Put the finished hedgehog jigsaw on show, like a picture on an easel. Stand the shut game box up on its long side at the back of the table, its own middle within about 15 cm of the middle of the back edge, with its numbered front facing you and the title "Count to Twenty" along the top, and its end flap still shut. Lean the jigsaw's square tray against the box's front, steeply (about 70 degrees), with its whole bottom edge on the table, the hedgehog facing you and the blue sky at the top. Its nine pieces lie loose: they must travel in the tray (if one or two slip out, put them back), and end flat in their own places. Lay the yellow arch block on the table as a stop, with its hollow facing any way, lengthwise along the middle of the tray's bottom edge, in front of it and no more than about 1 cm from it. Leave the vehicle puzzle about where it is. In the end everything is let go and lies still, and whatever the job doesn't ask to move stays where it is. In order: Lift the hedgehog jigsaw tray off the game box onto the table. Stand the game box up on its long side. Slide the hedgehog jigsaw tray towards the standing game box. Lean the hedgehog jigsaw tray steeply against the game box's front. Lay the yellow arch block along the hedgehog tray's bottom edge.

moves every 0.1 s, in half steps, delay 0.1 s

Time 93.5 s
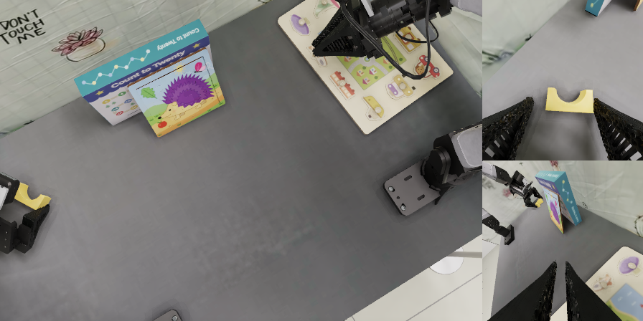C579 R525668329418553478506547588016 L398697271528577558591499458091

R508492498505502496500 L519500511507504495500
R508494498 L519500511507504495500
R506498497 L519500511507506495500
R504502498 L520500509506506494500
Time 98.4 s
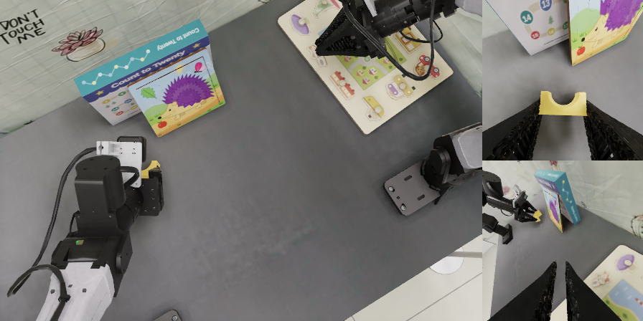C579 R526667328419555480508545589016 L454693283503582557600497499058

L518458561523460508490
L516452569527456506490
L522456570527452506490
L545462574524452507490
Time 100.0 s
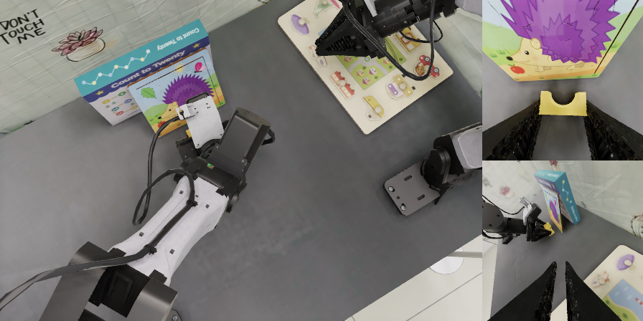C579 R526667328419555480508545589016 L477696301476580555591499542058

L472486525511486509490
L472490525511486509490
L473492526511488509490
L474492525511488509490
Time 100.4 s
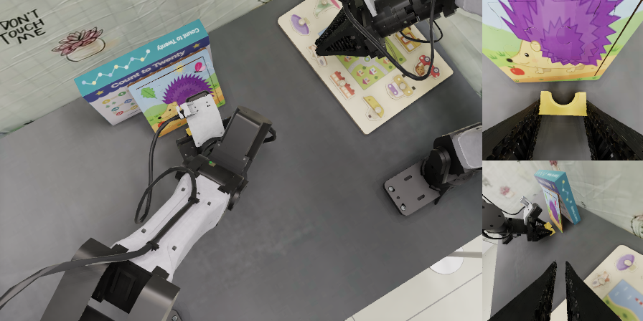C579 R526667328419555480508545589016 L477696302475579555591499542058

L475492523509488508490
L476492521508490507490
L476492518508490507490
L477492517508490507490
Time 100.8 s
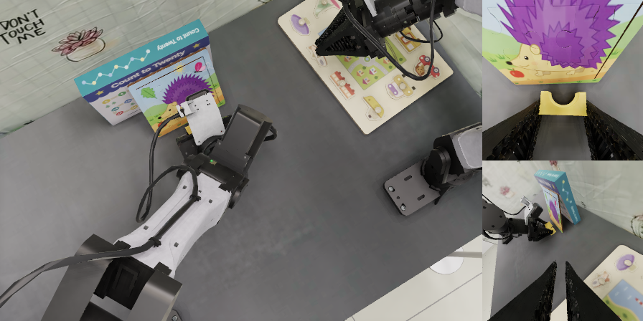C579 R526667328419555480508545589016 L477696302474579556590500543058

L477492517508490507490
L477492517508490507490
L477492517508490507490
L477490517509490505490
L478492515507490504490
L482490511507492504490
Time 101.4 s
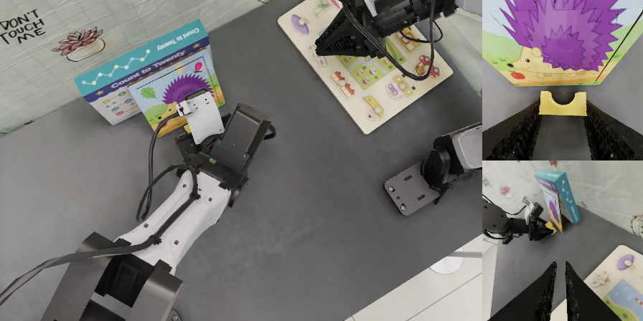C579 R526667328419555480508545589016 L476696303472578556590500544058

L488492509505494503490
L491492508505494503490
L489492507505494503490
L491490508505494503490
L491492508505494503490
L491492508505494503490
L489492507505494503490
L489490507505494503490
L489492507505494503490
L491492508505494503490
L489492507505494503490
L489490507505494503490
L489490507505494503490
L489492507505494503490
L488490509505494503490
L485488510507492504490
L482484511508490502490
L479482513510488503490
L479480513510486503490
L481480512510488503490
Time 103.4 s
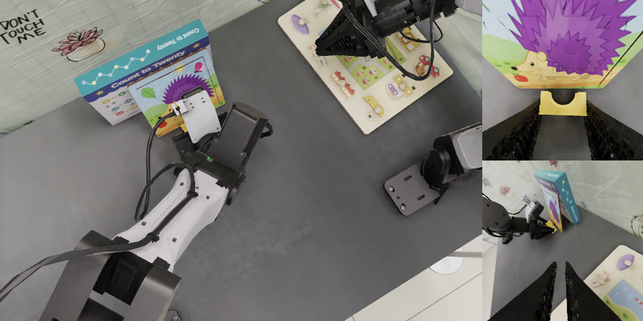C579 R526667329419555480508545589016 L474696304471578556589500546058

L484480512510490503490
L486480513510490503490
L487480511510490503490
L487480511510492503490
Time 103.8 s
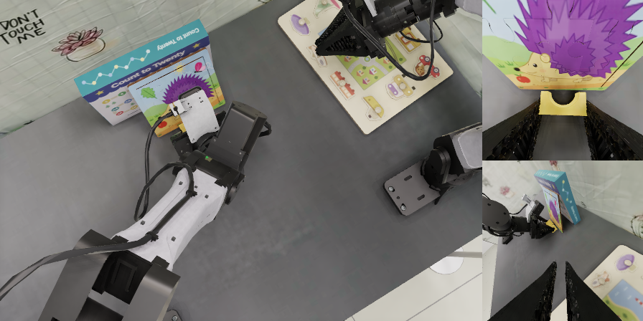C579 R526667329419555480508545589016 L474696304471577556588499547058

L489480512509492505490
L489480512509492505490
L489480512509492505490
L490480510510492503490
L490480510510492503490
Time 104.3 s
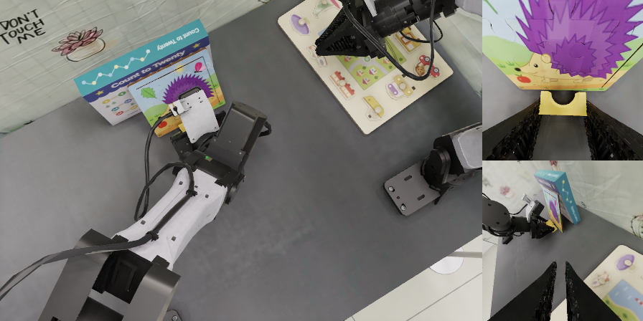C579 R526667329419555480508545589016 L474696304470577556588500548058

L491480511508494502490
L492482509508494502490
L492482509508496502490
L492482509508496502490
L492482509508496502490
L492482509508496502490
L492482509508496502490
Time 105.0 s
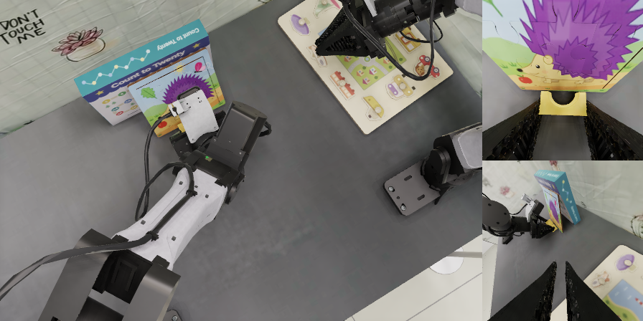C579 R526667329419555480508545589016 L473696304469577556587500549058

L494482510506496501490
L497484510506496501490
L500486507
L500486507
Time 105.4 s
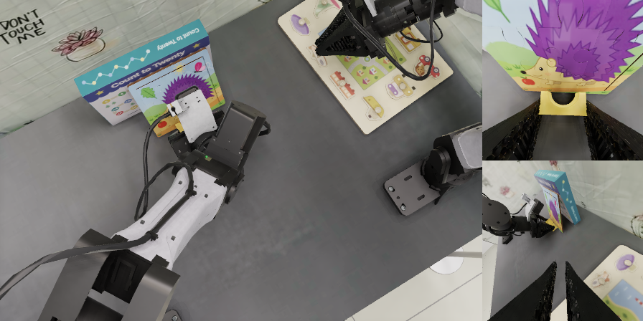C579 R526667329419555480508545589016 L472695304467576557587501549058

L502486508
L502486508
L502486508
L503488506
L503488506
L501490505
L502490504
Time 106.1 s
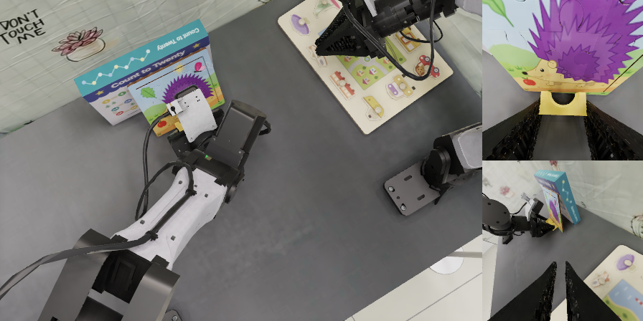C579 R526667329419555480508545589016 L472695305467575557587500550058

L502490504
L502490504503500499527
L502490504503500499527
L502490504503500499520
L504490505
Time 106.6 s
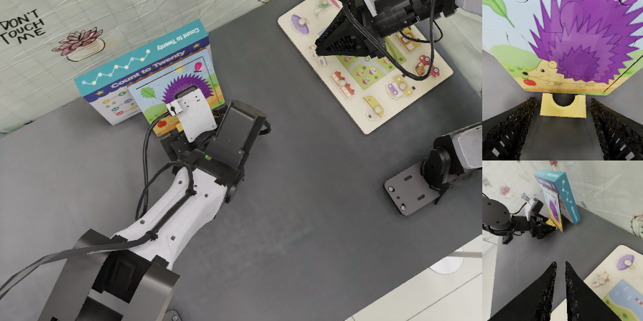C579 R526667329419555480508545589016 L472695305466575557586501550083

L504490505
L504492505
L503494502
L503494502
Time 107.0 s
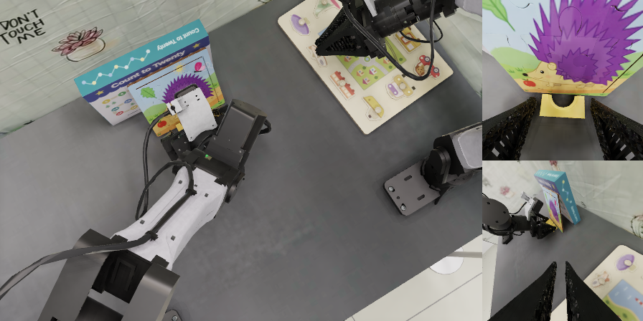C579 R526667329419555480508545589016 L472695305466575557586500550083

L506482497
L509472492
L512448479
L511424465
L504400445
L493392427
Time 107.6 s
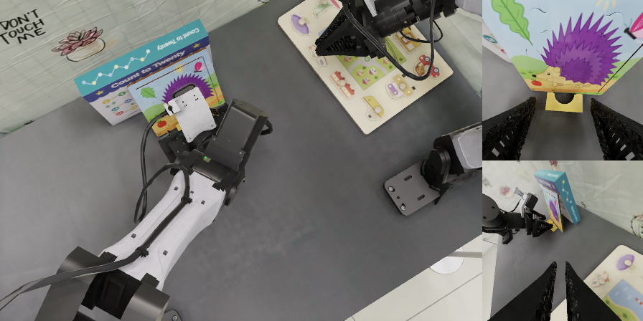C579 R526667329419555480508545589016 L472688303466574558586499551083

L470410416
L455434410491500504500
L455474419487502506500
L461502431484502507500
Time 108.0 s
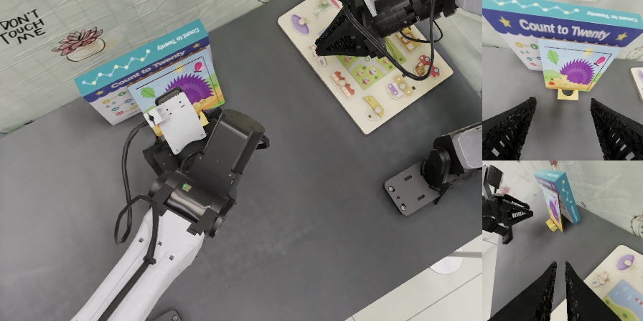C579 R526667329419555480508545589016 L470669295469571563586493551083

L473514447484502507500
L476514458485502505500
L480508463488502505500
L482508467489504503500
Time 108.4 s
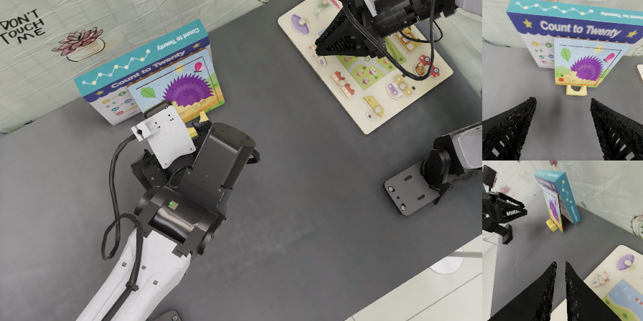C579 R526667329419555480508545589016 L467668290467572561586495552083

L484508468489504503500
L482510467489504503500
L486512469489504503500
L489514471489506503500
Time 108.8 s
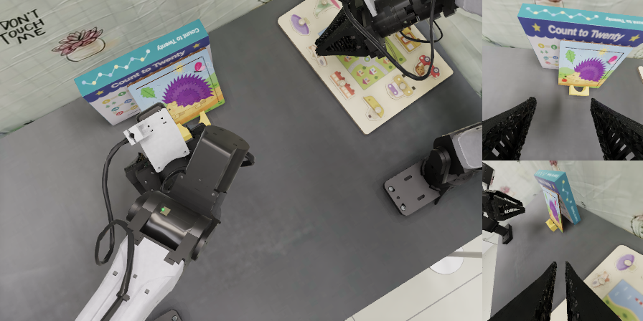C579 R526667329419555480508545589016 L465667289467572561585495552083

L493516475489506503500
L493518475489506503500
L495518476489506503500
L495518476489506503500
L496516479489506503500
L496516479489506503500
L496516479489506503500
L496516479489506503500
L496516479489506503500
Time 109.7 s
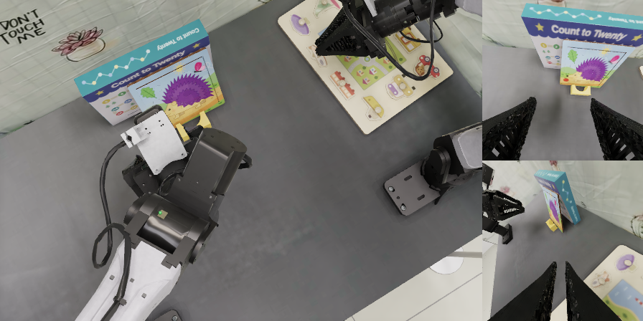C579 R526667329419555480508545589016 L464667288466573560585496553083

L498514480492506502500
L499508486495506501500
L501504494
L502502497
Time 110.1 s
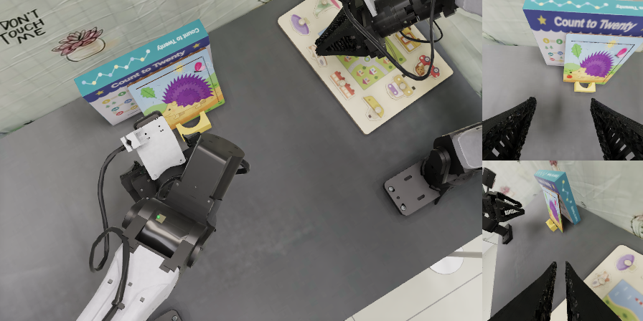C579 R526667329419555480508545589016 L463668286466574558586499551083

L504502498
L504502498
L503502499
hold
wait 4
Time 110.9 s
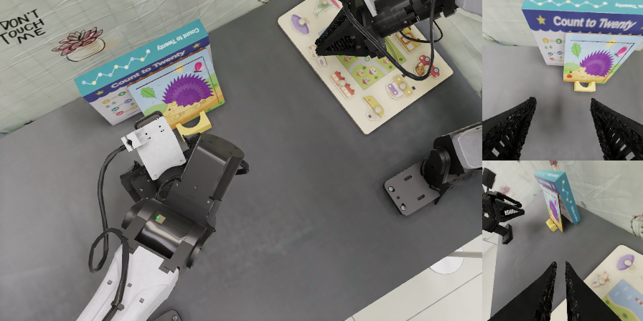C579 R526667329419555480508545589016 L463668286467574558586499550083

hold
hold
hold
hold
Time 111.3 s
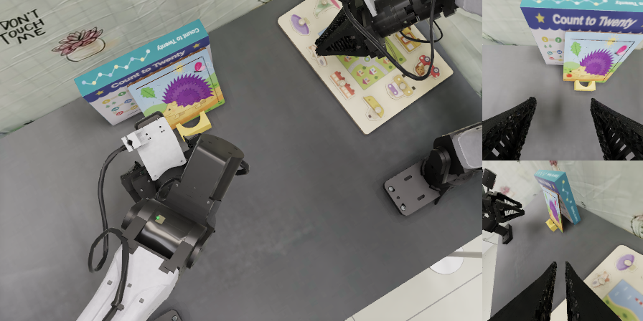C579 R526667329419555480508545589016 L464669285467574558587499550083

hold
hold
hold
hold
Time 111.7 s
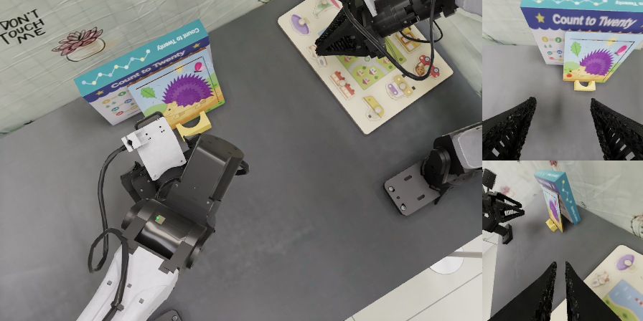C579 R526667329419555480508545589016 L464669285467574558587499550083

hold
hold
hold
hold
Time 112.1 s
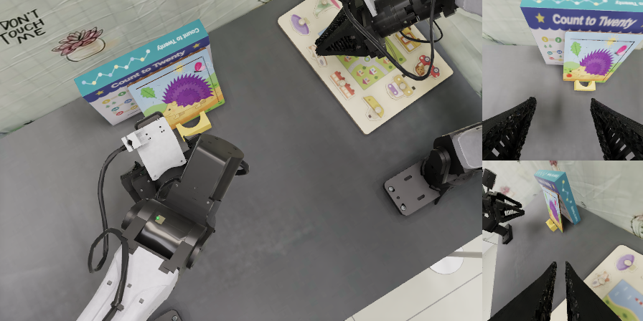C579 R526667329419555480508545589016 L464669285467574558587499550083

done
